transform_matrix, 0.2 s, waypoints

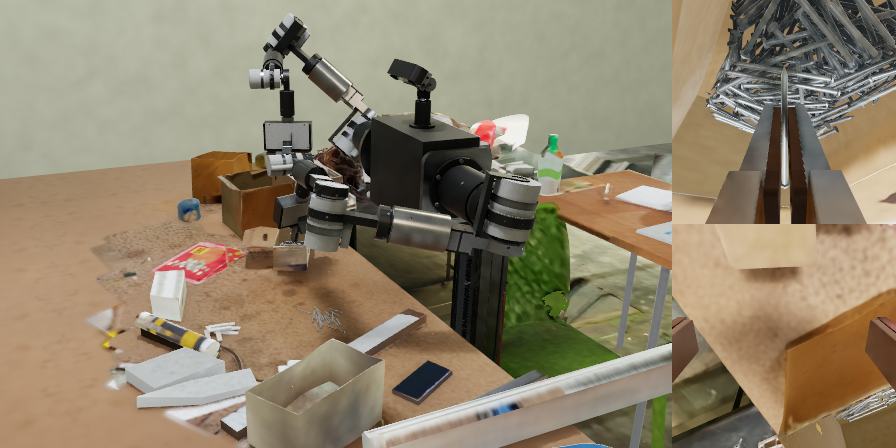R 289 -307 229, -1 0 -100, 92 -40 -1, 73. L 317 -169 78, 0 -46 -89, 99 14 -7, 3. Camera 857 1677 822, -32 -88 -34, -94 34 0
right matrix: 0.402 0.916 -0.008 0.289 0.916 -0.402 0.000 -0.307 -0.004 -0.007 -1.000 0.229; gripper: 0.073
left matrix: -0.156 0.988 0.004 0.317 0.876 0.140 -0.462 -0.169 -0.457 -0.069 -0.887 0.078; gripper: 0.003

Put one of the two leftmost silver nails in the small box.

right matrix: 0.402 0.916 -0.007 0.289 0.916 -0.402 0.000 -0.307 -0.003 -0.007 -1.000 0.229; gripper: 0.074
left matrix: -0.158 0.987 0.002 0.316 0.876 0.141 -0.461 -0.169 -0.456 -0.071 -0.887 0.074; gripper: 0.000
